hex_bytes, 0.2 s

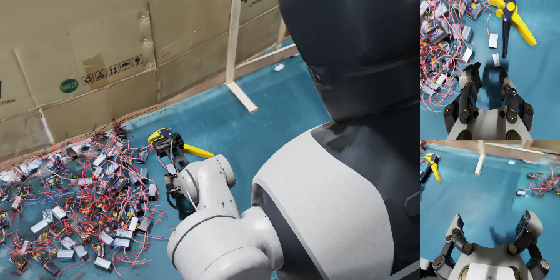R 358 1001 922, -56 60 58, 72 1 69, 121. L -72 1097 743, -27 81 52, 88 -1 47, 38. Camera 1171, 0 78 62, 100 0 0

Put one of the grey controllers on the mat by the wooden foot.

8008008008008008000007E18448168037E97F5B2A
